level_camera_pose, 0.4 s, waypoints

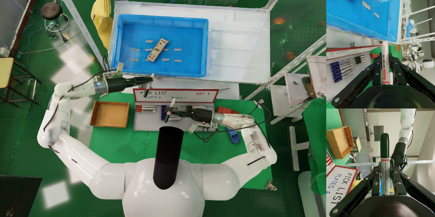R 32 923 318, -99 0 17, 0 -100 0, 16. L -65 882 477, 88 34 34, 40 -90 -14, 17. Camera 1247, 1 94 33, 100 -1 0
R508731329401500517500400500016 L484721369588534534540410486017

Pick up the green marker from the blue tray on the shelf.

R508731329401500517500400500000 L498729344597504524505400498000
